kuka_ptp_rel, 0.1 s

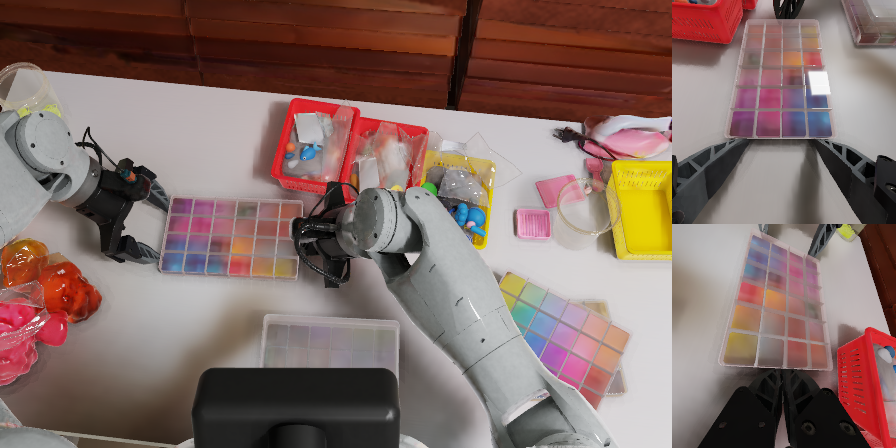R joints -68 -75 56 -87 -36 22 60, 465 19 12, 31 50 -81, 94 -3 34, 0. L joints 23 -45 1 -51 -27 -9 -66, 478 241 14, -2 -51 -86, -100 5 0, 78. Camera -64 -26 1059, 47 0 -88, 0 -100 0

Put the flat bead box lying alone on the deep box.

R: PTP_REL {A1 -0.03, A2 -0.11, A3 -0.03, A4 -0.07, A5 0.01, A6 -0.12, A7 -0.05}
L: PTP_REL {A1 0.01, A2 -0.41, A3 -0.11, A4 0.67, A5 -0.27, A6 -0.55, A7 -0.51}
L: GRIP(78.4)
